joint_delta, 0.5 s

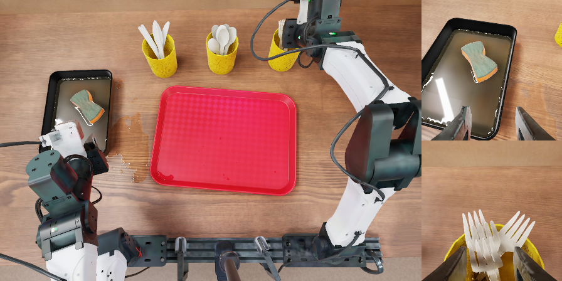R joints 6 120 93 -17 -1 4, 567 -197 141, 72 7 -69, 4 -100 -6, 37. L joints 19 35 24 -21 3 3, 252 323 166, 82 21 -54, 25 -97 0, 37. Camera 55 30 790, 29 0 -96, -2 -100 -1

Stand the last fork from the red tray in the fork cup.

R500440488453499501499 L500500500500500500499
